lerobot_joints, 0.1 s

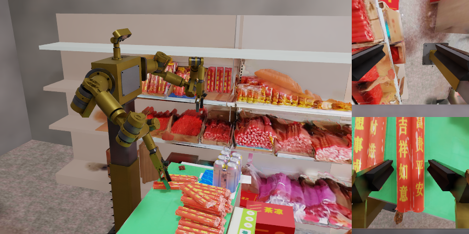R joints -34 54 2 -109 37 78 76, 384 -265 24, 36 11 -93, 29 -96 -1, 67. L joints 34 50 -63 -113 -78 135 -68, 348 476 222, -1 -2 -100, -2 -100 2, 91. Camera 932 -1680 984, -32 88 -34, 94 34 0
{"right_j1.pos": -33.6, "right_j2.pos": 53.8, "right_j3.pos": 2.3, "right_j4.pos": -108.9, "right_j5.pos": 37.0, "right_j6.pos": 77.6, "right_j7.pos": 76.2, "right_grip.pos": 73, "left_j1.pos": 34.2, "left_j2.pos": 49.8, "left_j3.pos": -63.2, "left_j4.pos": -113.3, "left_j5.pos": -77.8, "left_j6.pos": 134.5, "left_j7.pos": -68.5, "left_grip.pos": 100}

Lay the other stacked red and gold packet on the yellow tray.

{"right_j1.pos": -32.2, "right_j2.pos": 54.6, "right_j3.pos": -0.3, "right_j4.pos": -107.8, "right_j5.pos": 37.4, "right_j6.pos": 76.2, "right_j7.pos": 77.4, "right_grip.pos": 72, "left_j1.pos": 34.2, "left_j2.pos": 49.8, "left_j3.pos": -63.2, "left_j4.pos": -113.3, "left_j5.pos": -77.8, "left_j6.pos": 134.5, "left_j7.pos": -68.5, "left_grip.pos": 100}
